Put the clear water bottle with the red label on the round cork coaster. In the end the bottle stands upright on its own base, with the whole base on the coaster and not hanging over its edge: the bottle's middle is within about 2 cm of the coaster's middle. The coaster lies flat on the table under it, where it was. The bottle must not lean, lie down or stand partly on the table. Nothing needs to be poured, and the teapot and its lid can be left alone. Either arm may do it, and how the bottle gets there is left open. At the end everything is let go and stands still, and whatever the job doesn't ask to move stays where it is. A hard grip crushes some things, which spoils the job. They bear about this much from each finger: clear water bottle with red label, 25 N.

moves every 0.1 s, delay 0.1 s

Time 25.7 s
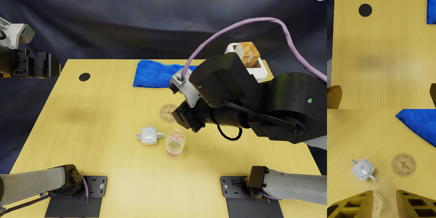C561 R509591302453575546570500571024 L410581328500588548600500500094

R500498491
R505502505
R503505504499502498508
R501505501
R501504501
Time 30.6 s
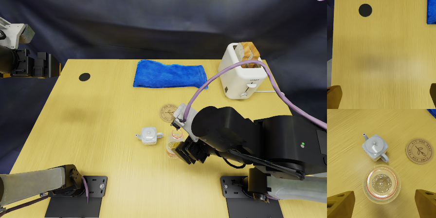C561 R511604288450577540560498580062 L410581328500588548600500500094

R486501505499498502495
R486500506499498502495
R486499505500497503495
R488497504500497503495
R490496503500498504495
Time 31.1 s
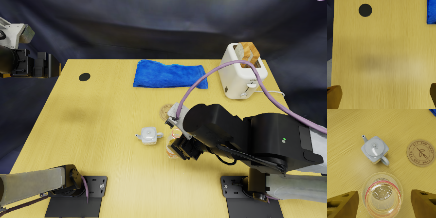C561 R508606290451578539560497580054 L410581328500588548600500500094

R492496501500498503495
R493496501499498503500
R493497501499498502500
R494497501499498502500
R494497500
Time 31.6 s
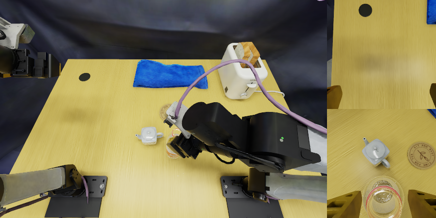C561 R508606290450577539560498580049 L410581328500588548600500500094

R496496500
R497496500
R498496500
R499497501
R499497501
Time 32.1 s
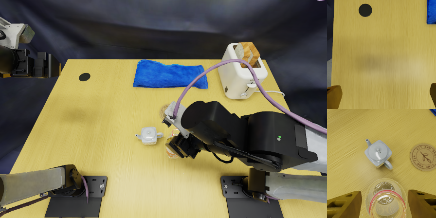C561 R506606290448577538558499581049 L410581328500588548600500500094

hold
hold
hold
hold
R501500500500500500495
R501500500500500500495
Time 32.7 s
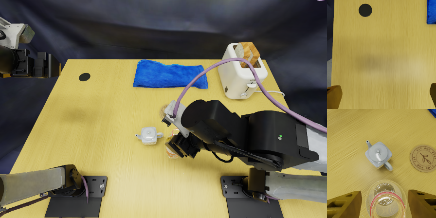C561 R506605290448576538558500581048 L410581328500588548600500500094

R501500500500500500495
R501500500500500500495
R501500500500500500495
R500500500500500500495
R500500499500500500495
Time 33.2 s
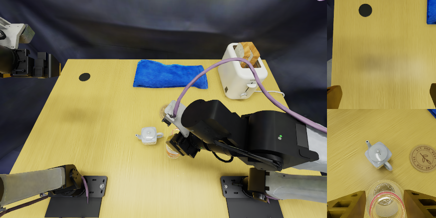C561 R506605291448576538558500581039 L410581328500588548600500500094

R500500499500500500495
R500500499500500500495
R500500500500500500495
R500500500500500500495
R500500500500500500495
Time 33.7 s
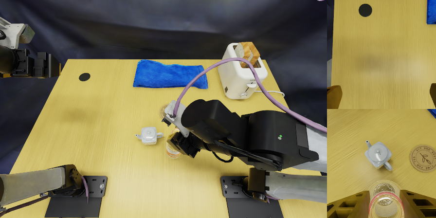C561 R506605291448576538558500581030 L410581328500588548600500500094

R500500499500500500495
R500500500500500500495
R501501500500500500495
R501501500500500500508
hold
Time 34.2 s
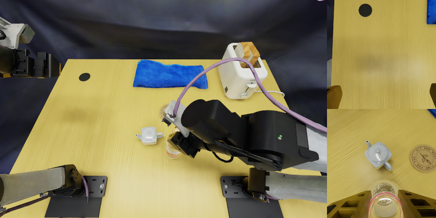C561 R506605291448576538558500581028 L410581328500588548600500500094

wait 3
R501495500500501500500
R501490500500502500500
R502478502500505500500
R504467504500507500500
R508468511500509499500
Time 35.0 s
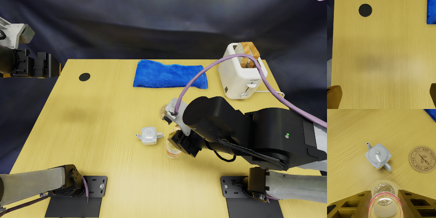C561 R506603291447576538559500581028 L410581328500588548600500500094

R512477516500509497500
R516492527499510495500
R517499536499511495500
R509504547499511496500
R500505554499510497500
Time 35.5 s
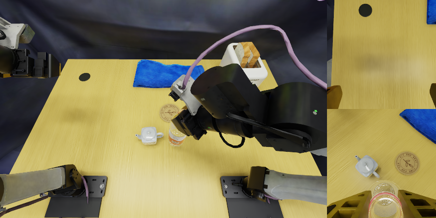C561 R510592301452575546569500572028 L410581328500588548600500500094

R490506556499509498500
R483505556500508500500
R482502547501506502500
R484500540502505503500
R488498528502504503500
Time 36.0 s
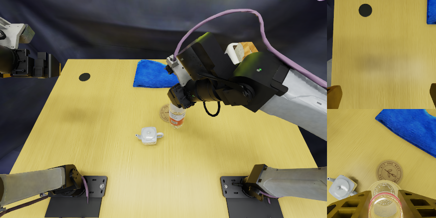C561 R509596322463578551579498561028 L410581328500588548600500500094

R490497521502503502500
R492497513
R494498508
R496499505
R497499505
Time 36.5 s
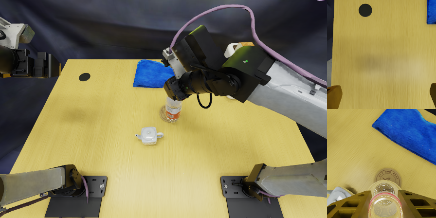C561 R506596327463577552581499559028 L410581328500588548600500500094

R497499505
R497499505
R497500504
R498500503
hold
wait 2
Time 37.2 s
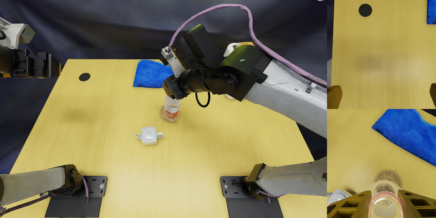C561 R506596328463576553581499558028 L410581328500588548600500500094

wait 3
R498504511
R497508519
R496510524
R495509521
R494503512500497501500
R495503506501497501500
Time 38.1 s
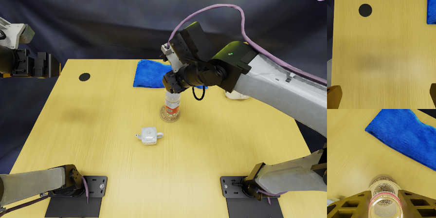C561 R506599335466577553583499556028 L410581328500588548600500500094

R496505502501497501500
R497509501
R499513500
R500517498
R500518498498498499500
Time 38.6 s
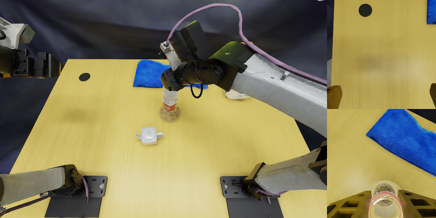C561 R504600338463575554582499557028 L410581328500588548600500500094

R500518498498498499500
R500515498
R500512498
R500510497
R501510497499498498500
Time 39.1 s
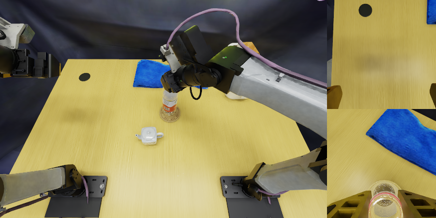C561 R504602338462575554582500557028 L410581328500588548600500500094

R501511497498498498500
R501511496498498498500
R501509496498499498500
R501506498
R500503499
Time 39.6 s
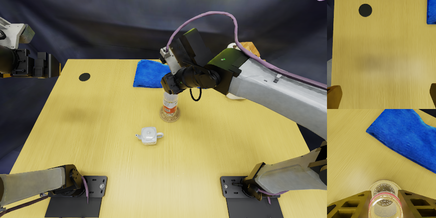C561 R504604338463576553582500558028 L410581328500588548600500500094

R500502499
hold
hold
hold
R500501499500500500528
R501500499500500500528
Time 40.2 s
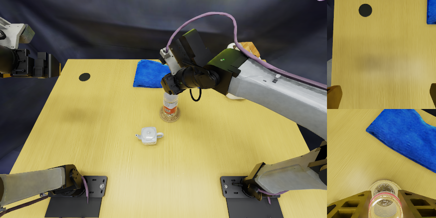C561 R504604338463576553582500558033 L410581328500588548600500500094

R501500500500500500516
hold
hold
hold
R508493488500500500515
R516488477500500500515
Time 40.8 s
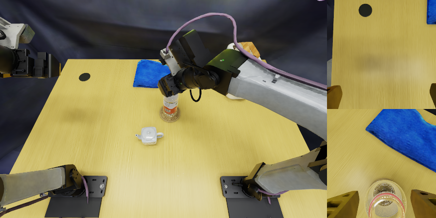C561 R505605338463577552582500558058 L410581328500588548600500500094

R523483469500500500509
R519481474
R523474467
R530473458
R527480464
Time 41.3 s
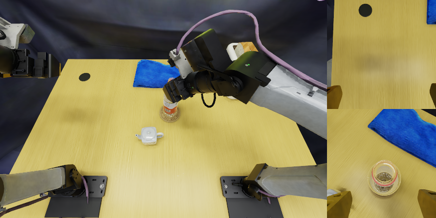C561 R511598329461576553581500559070 L410581328500588548600500500094

R520487477
R511500491498503498500
R506506497498503497500
R505505498499503498500
R503503499
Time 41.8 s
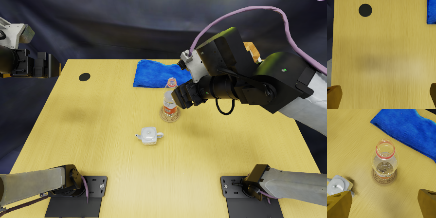C561 R516593321461576552580500559070 L410581328500588548600500500094

R502502499
hold
hold
hold
hold
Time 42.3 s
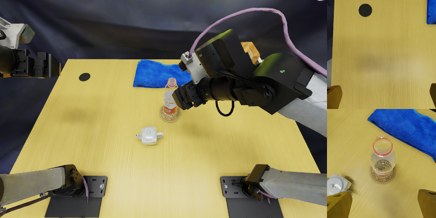C561 R517594321463577553582500558070 L410581328500588548600500500094

hold
hold
hold
hold
hold
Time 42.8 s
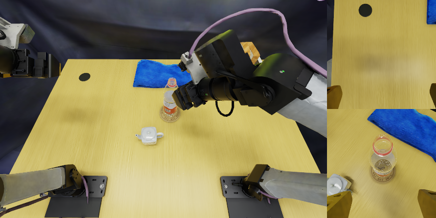C561 R517594321463577553582500558070 L410581328500588548600500500094

hold
hold
hold
hold
hold
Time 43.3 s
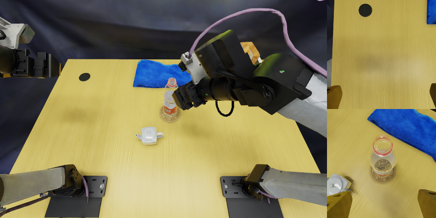C561 R517594321463577553582500558070 L410581328500588548600500500094

done
